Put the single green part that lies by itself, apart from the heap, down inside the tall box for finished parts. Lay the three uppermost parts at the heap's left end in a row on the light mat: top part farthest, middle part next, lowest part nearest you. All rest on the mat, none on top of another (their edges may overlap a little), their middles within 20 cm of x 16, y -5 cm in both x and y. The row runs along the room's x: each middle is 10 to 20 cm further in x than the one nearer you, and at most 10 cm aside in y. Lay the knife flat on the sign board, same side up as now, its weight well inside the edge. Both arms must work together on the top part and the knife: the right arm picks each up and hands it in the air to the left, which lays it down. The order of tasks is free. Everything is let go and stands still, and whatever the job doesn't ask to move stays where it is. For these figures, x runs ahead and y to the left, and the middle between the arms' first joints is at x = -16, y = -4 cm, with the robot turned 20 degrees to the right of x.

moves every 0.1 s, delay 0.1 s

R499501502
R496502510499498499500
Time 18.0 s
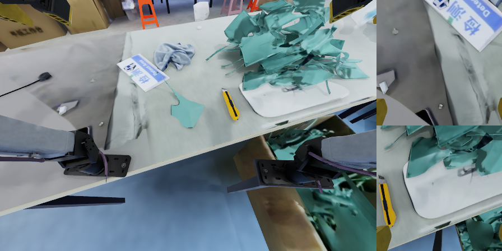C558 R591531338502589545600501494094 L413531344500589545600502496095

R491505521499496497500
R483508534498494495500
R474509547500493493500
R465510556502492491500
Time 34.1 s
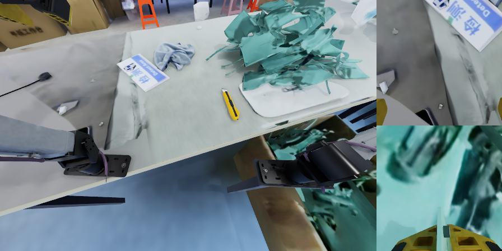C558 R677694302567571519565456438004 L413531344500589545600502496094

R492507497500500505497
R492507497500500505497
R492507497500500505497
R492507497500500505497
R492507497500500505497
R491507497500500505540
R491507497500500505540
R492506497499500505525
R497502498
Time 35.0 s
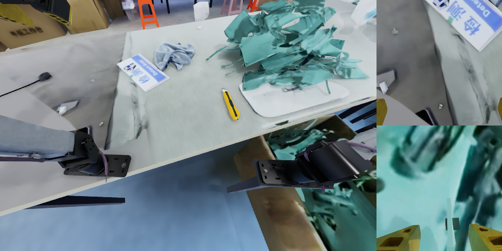C558 R674697301564574520567459438042 L413531344500589545600502496094

R501498499
R503496500
R496483498 L508503500501505499500
R489470496500499498500 L516506500502510497500
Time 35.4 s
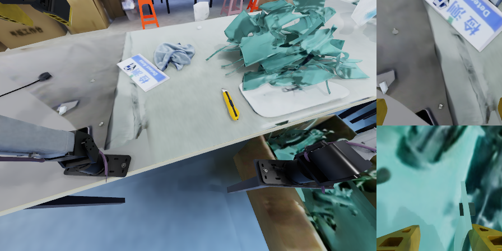C558 R672698300562576519568460439042 L413532344500589545600502496094

R486457496501499497500 L523507501504514496500
R501458501502499493500 L520501502506513496500
R515452506503495490500 L522498503508514496492
R519447508504492489500 L523498504508515496492
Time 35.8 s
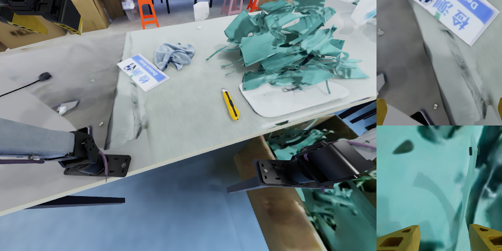C558 R662690297558580519570463439042 L418535343508590544599498485091

R514440506503489491500 L527501503508517495495
R512450506502489492500 L522499504507514496500
R511452508502488492500 L523499504508514496500
R508452508502487493500 L524498504508516495500
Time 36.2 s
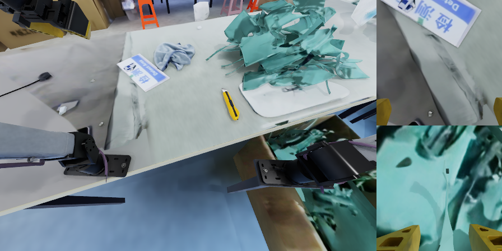C558 R662677297558578525574463443042 L424538343517588544596496472087

R502447506502486494500 L527500503508517494500
R506455506501488494500 L522498503507514495500
R506456507501487494500 L524498503508515495492
R501457506501486496500 L525498503508516495492
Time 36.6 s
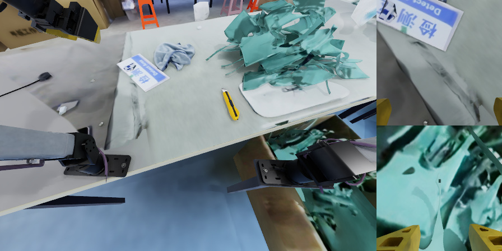C558 R661664297557576532578462450042 L431540344527586544591493459084

R495452504500485497500 L528500503509518494500
R498461504500487497500 L523498503508514495500
R498462505500487497500 L523498503508515494495
R493462505500486499500 L525497503508516494495
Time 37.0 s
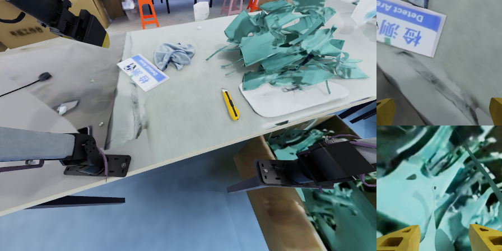C558 R659651297554575538582462458042 L437543344536583542584491447078

R491455503501485499500 L528499502509518494500
R493462504501487499500 L524498501508515494500
R492465504501487499500 L524498502508515494500
R488465504500486501500 L525497502508515494500
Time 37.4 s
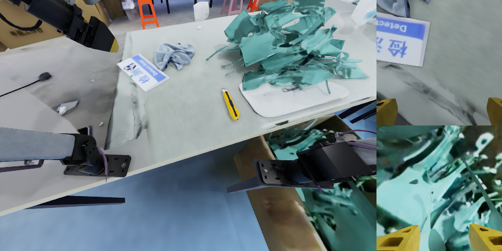C558 R658638297551574544585461465042 L443545344544581539576490435076

R484459503500485502500 L529498502508518493500
R489465503500487500500 L524498501507515494500
R486467504500486501505 L523499502507515493492
R479470504500485504505 L525501502506516493492
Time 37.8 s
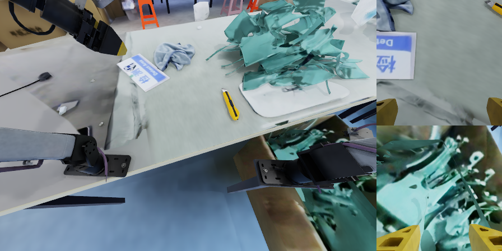C558 R657626296548573549588459474044 L450546344552577536566490425072

R477463503500484504500 L529503502506518493500
R482468503501487503500 L524501502506515494500
R481469504501486504500 L524501502506515493500
R480467505501484504500 L525500502506515493500
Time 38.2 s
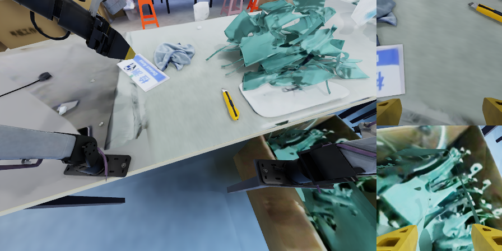C558 R652615296541573554591461483047 L456549344560574531555491417069

R480459505501483503500 L529502501506518492500
R484463505501485501500 L524501501505515493500
R481464506501484503500 L523501501505515493492
R476465507501483504500 L525501500506516493492
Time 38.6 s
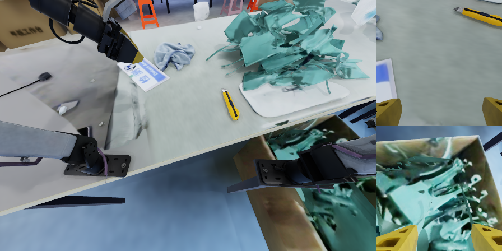C558 R650604296534573558592461495047 L462551344566571524542491410065

R476458507502482504500 L529503499506518492495
R480463506502484502500 L523502499505515493500
R478463507503486503500 L523501500505515492495
R473462508502487504500 L525501500506516492500
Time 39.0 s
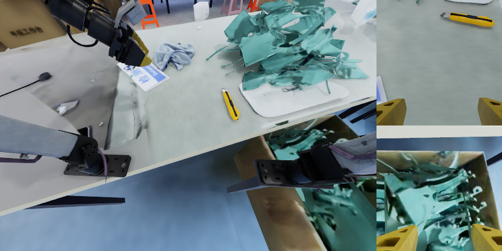C558 R646593297525574563593463507047 L469553344571568517529493405059

R472455509503487504500 L529502499506519492500
R479461508503490502500 L523501498505515493500
R477463510503496503500 L522499499505515492500
R472464512503502506500 L524497499506516491500
